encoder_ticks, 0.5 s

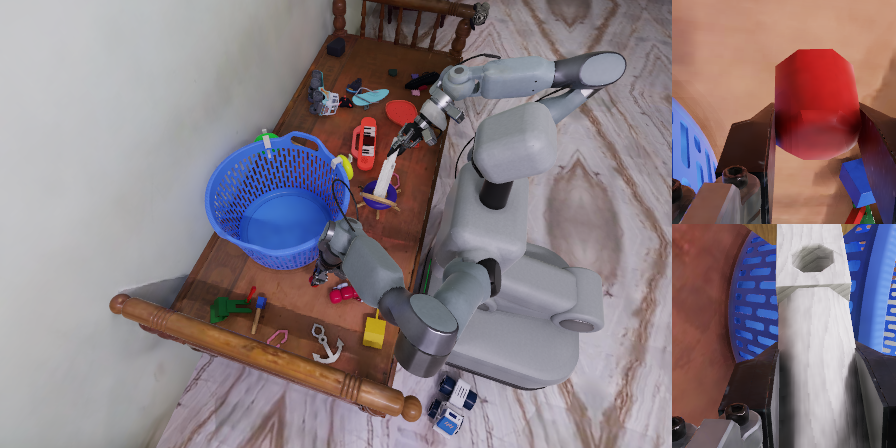R joints -25 -62 6 137 44 41 -23, 304 -160 319, 49 60 -63, 46 44 77, 27. L joints 95 43 -60 -121 7 -19 59, 440 269 118, 31 15 -94, -18 98 10, 30. Camera 241 638 1180, 16 -49 -86, -95 -31 0
1761,1342,2115,3611,2552,2518,1789,27,3124,2536,1365,675,2131,1828,2724,30

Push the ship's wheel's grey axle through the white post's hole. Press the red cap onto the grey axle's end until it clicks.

1705,1436,2086,3565,2611,2482,1684,1,3080,2586,1302,655,2031,1749,2742,0
